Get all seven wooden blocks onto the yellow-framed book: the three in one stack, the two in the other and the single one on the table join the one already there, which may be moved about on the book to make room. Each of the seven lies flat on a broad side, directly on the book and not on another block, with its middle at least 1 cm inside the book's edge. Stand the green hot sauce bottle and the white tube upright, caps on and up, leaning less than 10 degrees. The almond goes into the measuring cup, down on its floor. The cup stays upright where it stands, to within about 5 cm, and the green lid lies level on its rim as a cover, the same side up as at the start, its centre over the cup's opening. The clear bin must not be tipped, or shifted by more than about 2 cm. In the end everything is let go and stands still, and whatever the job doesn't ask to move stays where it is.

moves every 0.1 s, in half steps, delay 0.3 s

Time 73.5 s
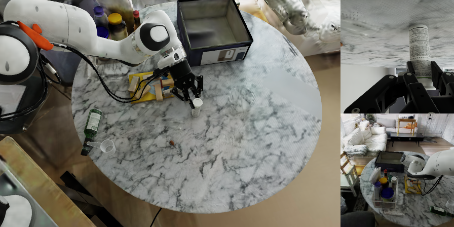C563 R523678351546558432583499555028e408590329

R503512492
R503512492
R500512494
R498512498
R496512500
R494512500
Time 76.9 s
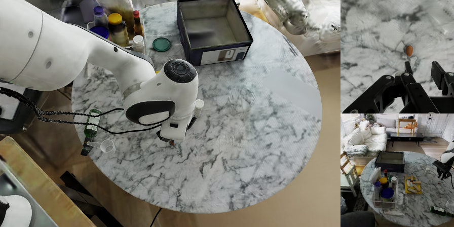C563 R504680320501600497583500556034e414543292

R481492491
R483494491
R487494493
R494496494
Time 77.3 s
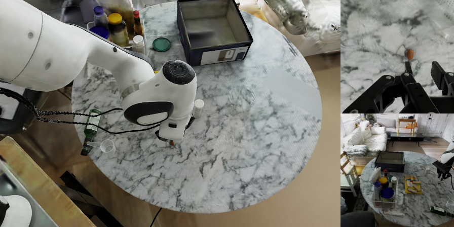C563 R502680321501600499583500556034e414543292

hold
hold
R504502500
R504504500
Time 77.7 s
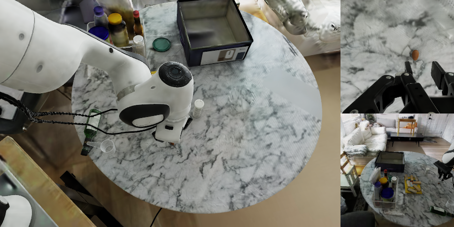C563 R500679320500600500584499555034e413542290

R504504500
R504504500
R504504500
R504504500
R504504502
R504504502
R504504502
R504504502
R504502502
R504502502
R504500504
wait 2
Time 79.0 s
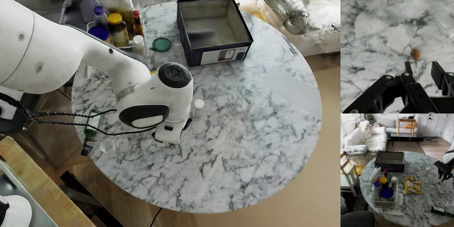C563 R500679320501600500584499555034e413541290

hold
hold
hold
hold
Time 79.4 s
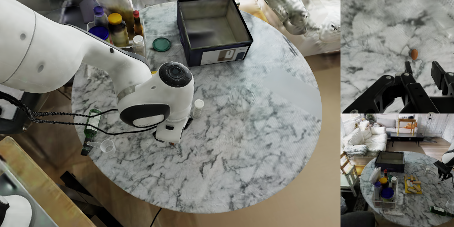C563 R501680320501600500584499555034e413542291

R498526500
R498552502
R500568502
R502574504500498498500
R504566504
R506552504
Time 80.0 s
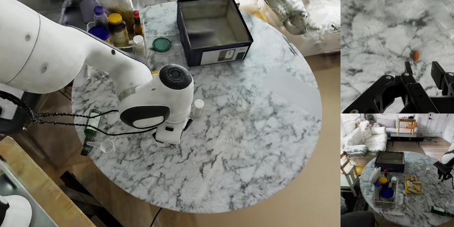C563 R500681320500600500584500555034e413543292

R506530504
R506514504
R506504506
R500500500500500500500
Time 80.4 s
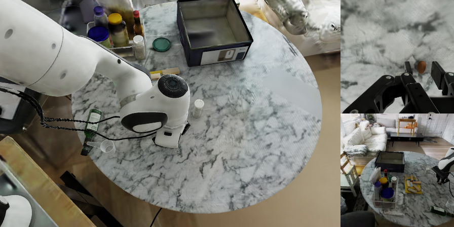C563 R500692320501600499583500555034e417548296

hold
hold
hold
R498500498500500500466
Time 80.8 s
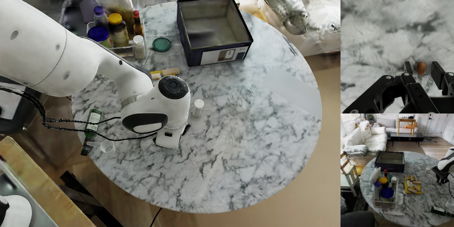C563 R500693320501600499583500555033e417549297

R498500500500500500466
R498500498500500500470
R498500498500500500480
R498500498500500500489
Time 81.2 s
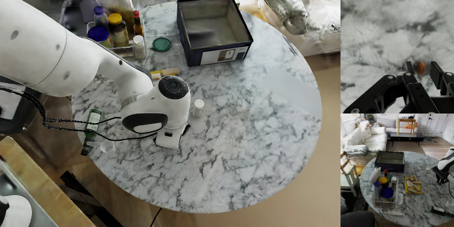C563 R500693320501600499583500555025e417549297

R498500498500500500489
R498500498500500500489
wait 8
R496478498
R494454498
R466422494
R435392493
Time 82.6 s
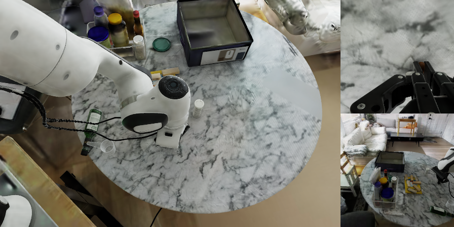C563 R500693320501600499583499555011e417548297

R387386490
R349388489502504504490
R320408485504504506490
R308426479504504506490
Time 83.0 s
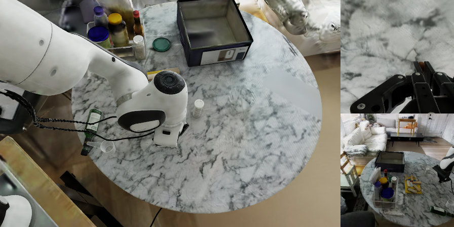C563 R498686318503600497582499557011e413544293

R306446476506504506490
R308460475506506504490
R328478480508506501490
R347490485510506499490
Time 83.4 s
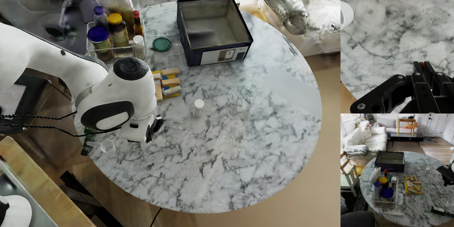C563 R476675316502600495582501557011e399531280

R389504494510506499490
R424512499508506499490
R462516505506506498490
R486518507504506498490
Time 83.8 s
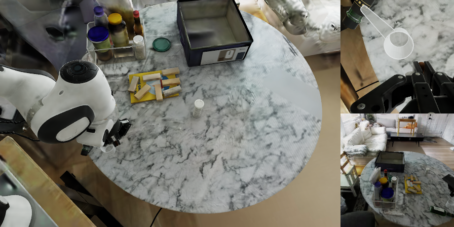C563 R451674312501600495582502557011e390525265

R501518510504506498490
R507522510502506498490
R511518511
R511512511
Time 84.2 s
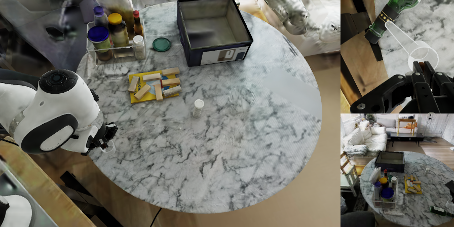C563 R443677311501600498582501557011e388524262

R511504511
R513500511
R513498513
R513496513
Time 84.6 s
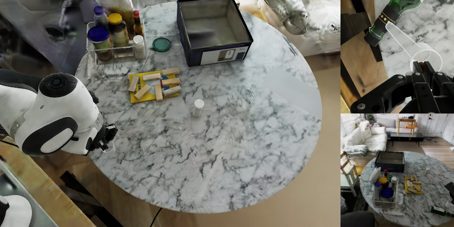C563 R442680310501600498582500557011e389525264

R513498511
R511498507
R508500501
R504502500
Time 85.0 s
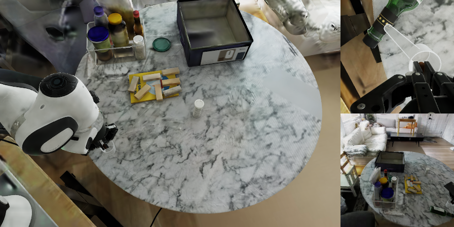C563 R443679311501600499583500556011e389525265

hold
hold
hold
hold
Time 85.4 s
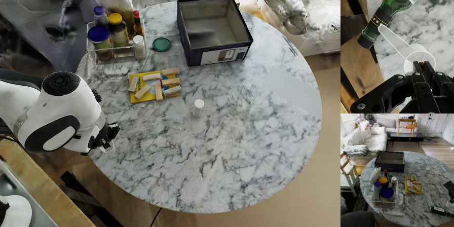C563 R444679312502600499584499555011e390525266

hold
R500498498500498500514
R500498498500498500513
R500498498500498500513
hold
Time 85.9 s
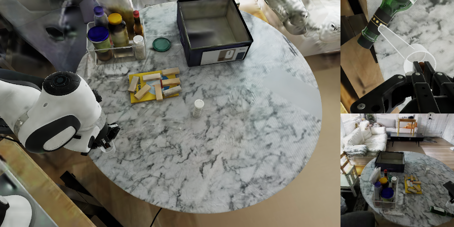C563 R444680312502600498584499555011e390525266

R498484500500494502500
R496470500500490502500
R490462507502468504540
R483458511504448506540
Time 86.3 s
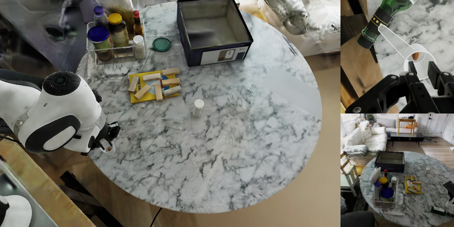C563 R444680312502600498583499555024e390525266

R477462516507428508540
R471468518509416507537
R469476518509410509528
R467482516511408509519
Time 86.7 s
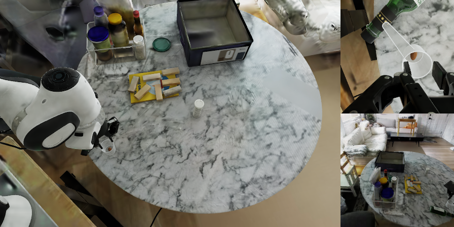C563 R444677313501600499576500565036e389525263

R465486516511408509510
R467488516513408509500
R465490516515408507500
R467490516515406507500
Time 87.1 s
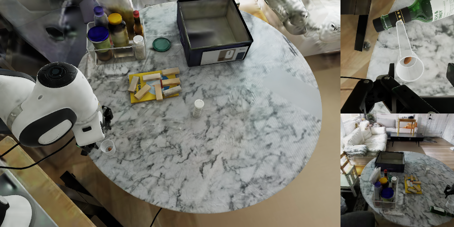C563 R441674317497600502535499594073e388524259

R465490515517406507500
R465492516517406507500
R465492516519408507500
R467494516520408505500
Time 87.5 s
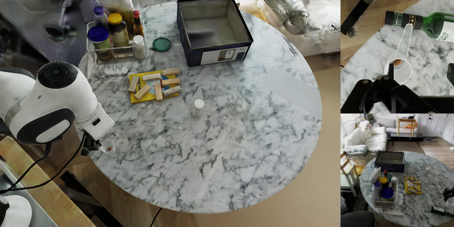C563 R439673319493600505493494600074e388524258

R467494518522408504500
R467494520522408502500
R465496522524408502500
R463498523524408502500
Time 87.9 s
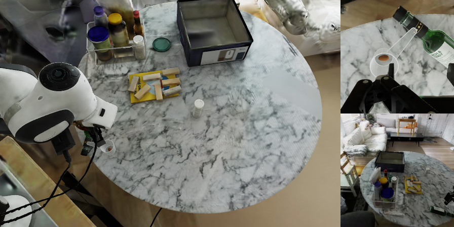C563 R436673322488599508447487584074e389525256

R466500524524414502500
R466502524522420500500
R471502522520438501500
R479502521516454501500
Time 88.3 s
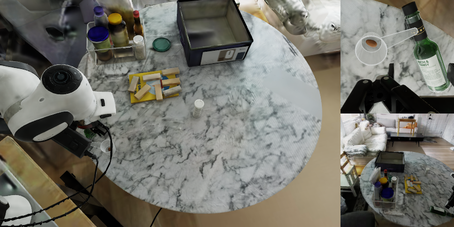C563 R432673325484598511415480548074e392525255

R489498517512474501500
R497496512508488499500
R503494510506496500500
R503494510
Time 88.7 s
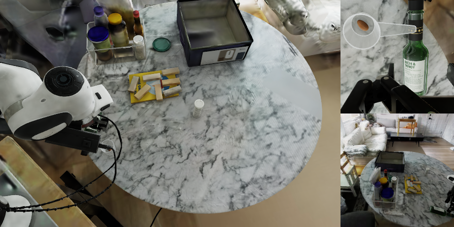C563 R427675327478597512403477512074e394526256

R505492510
R505492510
R503494508
R502496506
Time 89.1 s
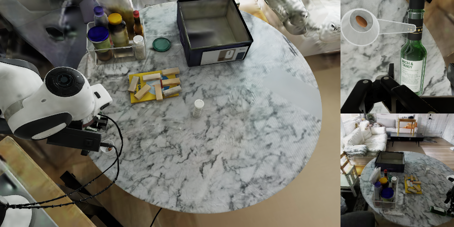C563 R427675327478597513403477508074e395526256

R500498504
hold
hold
hold
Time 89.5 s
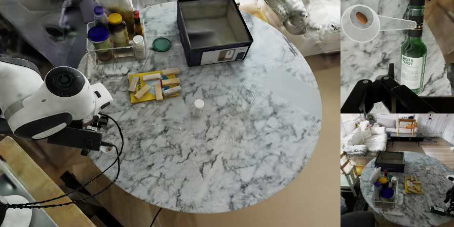C563 R427674328478596514403477508074e395526255

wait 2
R498522500
R496542502
R496556502
R504562500493496492500
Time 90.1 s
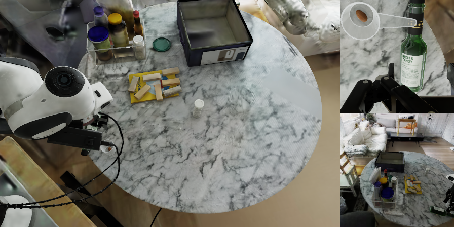C563 R427674329478596515403476508074e395526256

R514556503491496489500e540518559
R515552511493496488500e568526529
R507550514498498494500e583532514
R499550518e589534508
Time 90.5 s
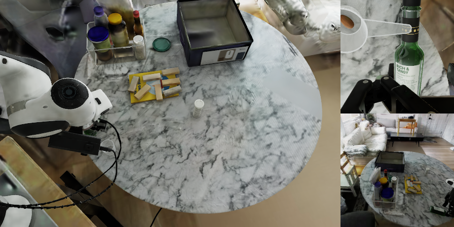C563 R424681329475595517404473508074e397527264

R495536518
R499520518
R507506520
R513498519
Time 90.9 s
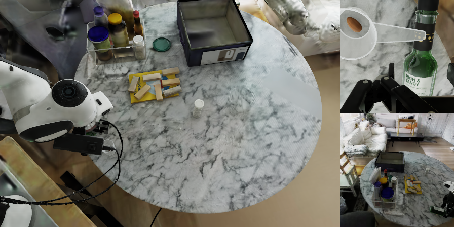C563 R424688328478597513403477506074e404529267

R515494519
R517492519
R515492517500502496460
R511494513500502498460
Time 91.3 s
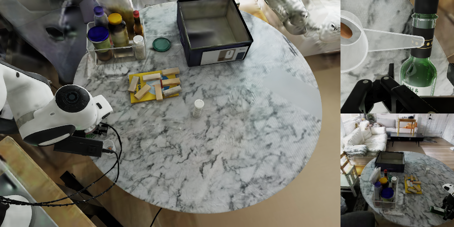C563 R423691329476596514403475506074e409532267

R506496506500502500460
R502498500500500500460
R500500498500500500460
R500500496500500500460
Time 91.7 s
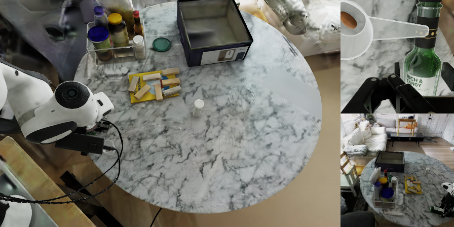C563 R424690331478596515403477507056e409532268

R486500497500500500460
R472500498500500500460
R462484499
R458468499
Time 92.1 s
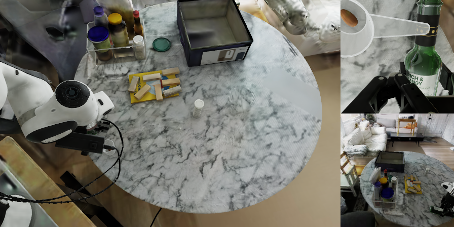C563 R425690331478596515403477507047e409532268

R468454494
R481450483
R494468470494496496490
R498486466492496497490e438482504
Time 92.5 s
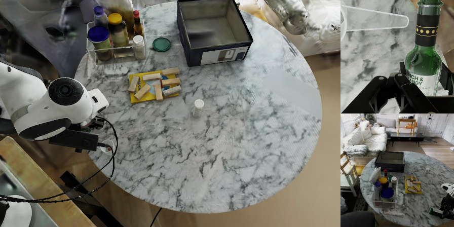C563 R419687334477596517403475508047e406530266

R498500466492496499490
R494508472494496500490
R490510477496496502490
R491510481496496504490
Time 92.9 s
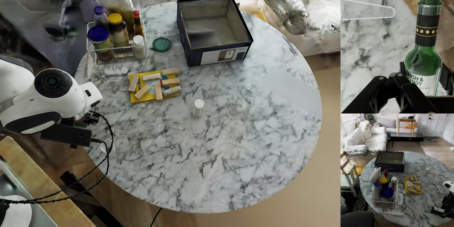C563 R418681334479596517403478509047e397527264

R489508483496496504490
R493506486
R495504490
R500502494
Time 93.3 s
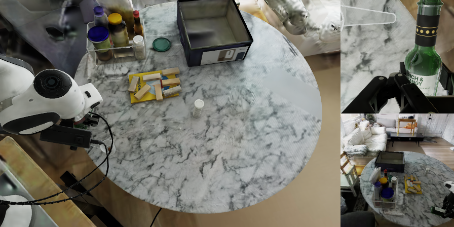C563 R418681333479596516403477509047e395526265

hold
hold
hold
hold
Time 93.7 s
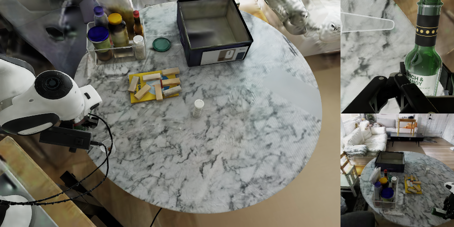C563 R418682331478597514403477508047e394526266

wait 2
R500490504493494490490
R502482506487488483490
R507472508472478468490
R508470505457472455490
R513470509448468448490
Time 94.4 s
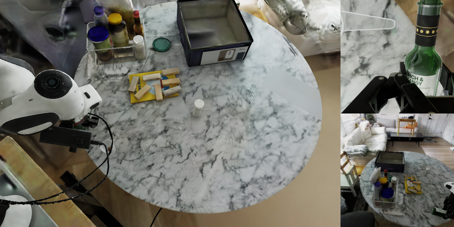C563 R418681332479597513403478505047e393526265

R519468515440464444490
R525470520436464442490
R530474524434466443490
R532480528432466445490
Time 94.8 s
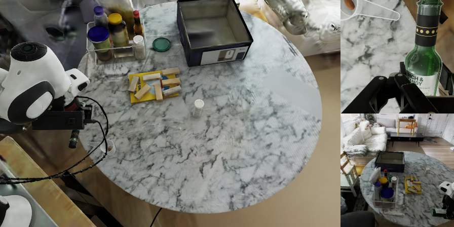C563 R417677332497600492401496490047e388525266

R530484532430464447490
R531488538426466447490
R533488540424466449490
R533488546420466451490e404604677
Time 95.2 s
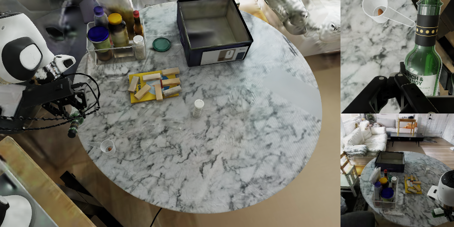C563 R418672334523590463406511469047e381527277

R536488550417468456490e410624671
R536490554417472458490
R536494558417476462490
R536502558427480465490
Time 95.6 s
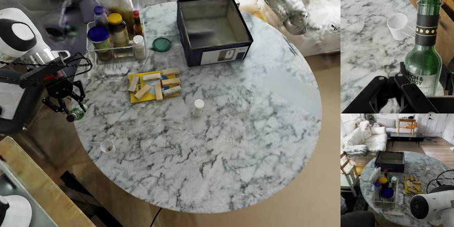C563 R420669336547564439415514449046e369536298

R532508556436484470490
R525516546456488477490
R519518539473492482490
R514516529487494485490
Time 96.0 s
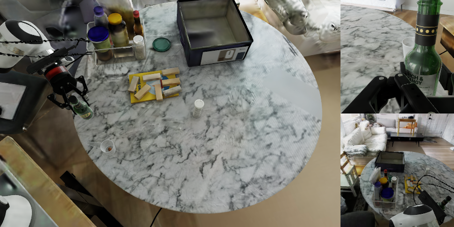C563 R422669340560534427422504438046e360552316

R512510523493496488490
R509504517497496490490
R507500516499496492490
R505498514499496492490
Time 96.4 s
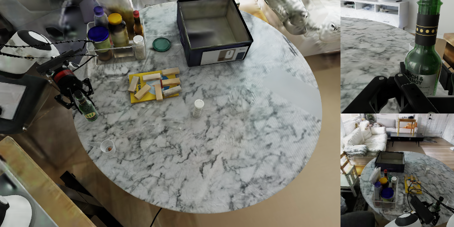C563 R424674344564516425424497435046e356567326

R503498512501496492490
R503498512501496492490
R503498512501496492490
R503498512502496494490
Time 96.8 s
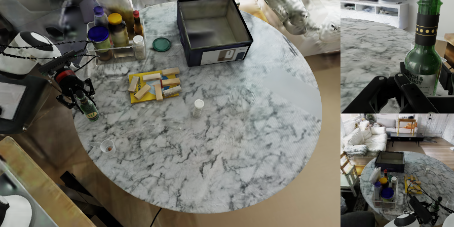C563 R425675345564514425424496435046e356569327

R503498510502496494490
R505498510502496494490
R505498508500496494490
R504498504502498494490
hold
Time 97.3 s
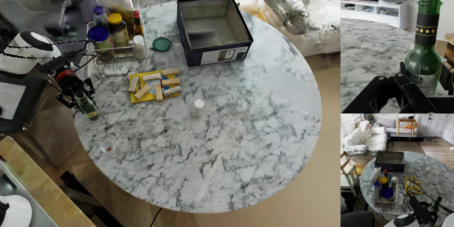C563 R425675345564514425424497435046e356570327

hold
hold
hold
hold
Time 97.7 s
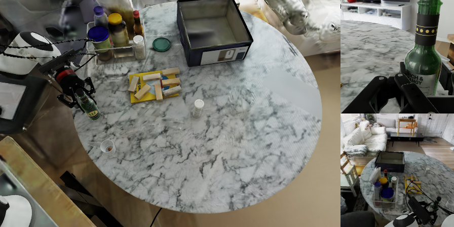C563 R425675346566513426425499434046e356571327

R500498500500500500528
R500498500500500500528
R500498500500500500528
R498500498500500500521
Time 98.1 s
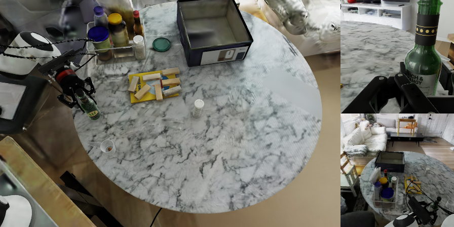C563 R425675346566513426425499434046e356571327

R483492517500500500511
R466484534
R448474556
R435470569
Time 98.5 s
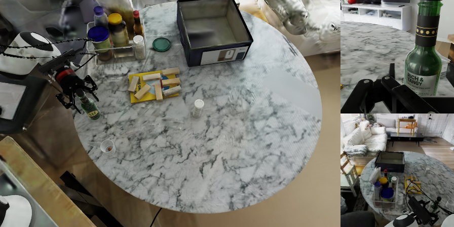C563 R425675346566512426425499434074e356571327

R449466580507500508500
R468466586515500513500
R513468603534500524514
R550466615552500532514
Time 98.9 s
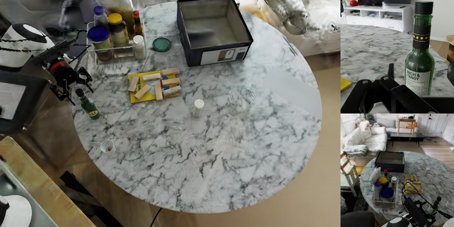C563 R419670354567512427426502433074e355571327

R582474616569502543511
R598480609580502551500
R599490595586504554500
R592498582586502554500
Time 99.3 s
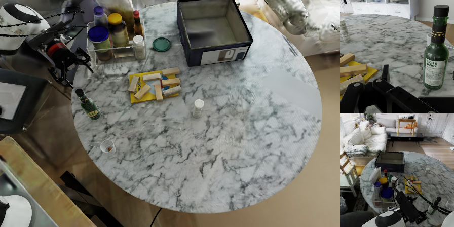C563 R421665370568529432427510432088e357567326

R583508566586502554500
R574514561586502552500
R572518555584502554500
R572518553584502554500
